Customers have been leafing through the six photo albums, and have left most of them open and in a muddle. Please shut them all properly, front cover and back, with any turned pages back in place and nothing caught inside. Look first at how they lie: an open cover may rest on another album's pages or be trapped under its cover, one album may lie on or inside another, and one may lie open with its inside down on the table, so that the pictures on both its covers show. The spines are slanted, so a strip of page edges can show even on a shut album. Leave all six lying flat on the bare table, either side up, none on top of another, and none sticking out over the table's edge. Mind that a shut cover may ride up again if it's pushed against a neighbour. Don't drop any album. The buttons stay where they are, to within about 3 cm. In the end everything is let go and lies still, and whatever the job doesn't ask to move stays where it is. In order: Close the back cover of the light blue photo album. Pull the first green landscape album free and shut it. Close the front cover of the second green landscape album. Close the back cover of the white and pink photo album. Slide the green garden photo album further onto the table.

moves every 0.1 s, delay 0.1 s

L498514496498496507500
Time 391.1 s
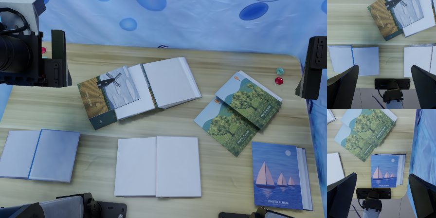C568 R574603301502586550600502492087 L435605312503588547600500493087

L497529491496493513500
L497527491496493513500
L494523491499490516493
L489522493502487519493
L489519492502488516495
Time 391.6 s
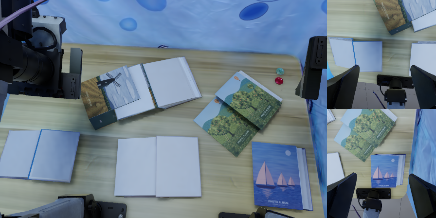C568 R574603301502586550600502492087 L436617309490592538599513496083

L490521492501488517495
L488523493502486519500
L490519493502488516500
L490522492501488517500
L488523492502487519500
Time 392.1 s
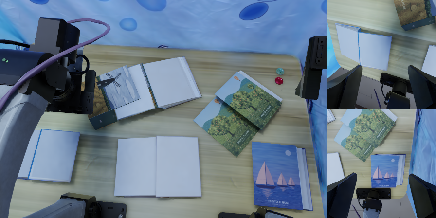C568 R574603301502586550600502492087 L435629305468590530594533504076

L490520491501489517500
L491523490500488518493
L489526491500486520493
L490525491498488517495
L490525490497489518495
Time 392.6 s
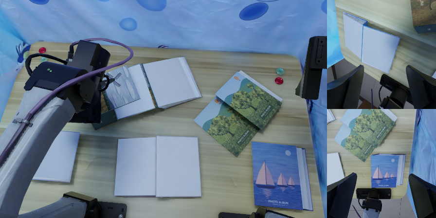C568 R574603301502586550600502492087 L433640301448582522585551513070

L490521491499489518500
L491522490498490518500
L492515491499493514500
L491510492500494513500
L492507492500494512500
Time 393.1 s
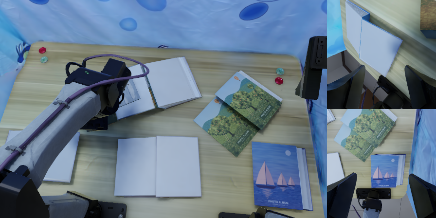C568 R574603301502586550600502492087 L432651298433573513574564519066

L492509492498495512500
L492509491497496511500
L492506491497496510500
L493504491497497510500
L493504491497497510500
